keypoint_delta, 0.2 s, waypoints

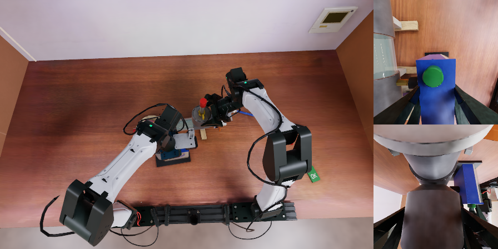R 52 759 321, -76 64 -11, 15 1 -99, 74. L -50 791 198, 26 96 4, 16 -1 -99, 42. Camera 903, -1 94 35, 100 1 0

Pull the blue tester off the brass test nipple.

R504519500518521486513513506 L504491480507498513511498489
